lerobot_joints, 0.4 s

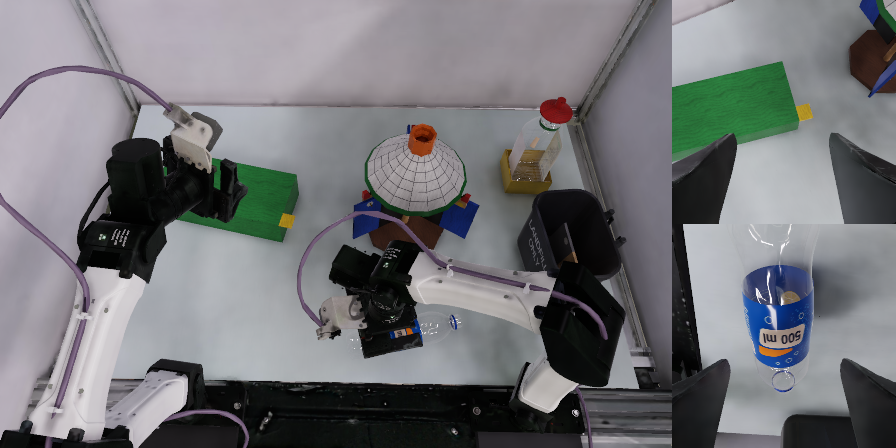R joints 63 95 68 -62 -1 -41, 140 -77 93, 1 3 -100, 97 24 1, 85. L joints -6 57 66 -34 18 9, 298 224 320, 83 -41 -39, -45 -89 -2, 66. Camera -180 27 983, 51 2 -86, 2 -100 -1
{"right_j1.pos": 62.8, "right_j2.pos": 94.9, "right_j3.pos": 68.2, "right_j4.pos": -61.9, "right_j5.pos": -0.9, "right_j6.pos": -40.8, "right_grip.pos": 93, "left_j1.pos": -6.4, "left_j2.pos": 56.5, "left_j3.pos": 65.7, "left_j4.pos": -33.8, "left_j5.pos": 18.0, "left_j6.pos": 9.4, "left_grip.pos": 72}

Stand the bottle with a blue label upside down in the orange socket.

{"right_j1.pos": 63.1, "right_j2.pos": 94.9, "right_j3.pos": 68.3, "right_j4.pos": -63.4, "right_j5.pos": -0.7, "right_j6.pos": -41.0, "right_grip.pos": 93, "left_j1.pos": 7.1, "left_j2.pos": 42.7, "left_j3.pos": 52.5, "left_j4.pos": -38.2, "left_j5.pos": 25.7, "left_j6.pos": 13.8, "left_grip.pos": 73}
